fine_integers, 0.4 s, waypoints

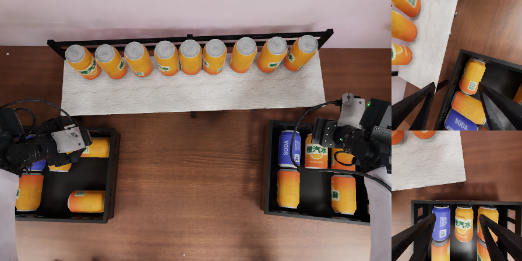R 445 -355 156, 42 -1 -91, -8 -100 -2, 78. L 412 335 157, 40 -30 -87, -90 -32 -30, 75. Camera 297 -4 849, 19 2 -98, 1 -100 -1
44509,-35516,15564,-30568,1310,-6814,7822,41210,33496,15711,-24155,18348,-8121,7514

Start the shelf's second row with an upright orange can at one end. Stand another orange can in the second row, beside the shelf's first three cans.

39945,-37300,14556,-31377,1545,-3394,7922,38760,33721,14408,-22390,21307,-4470,7450
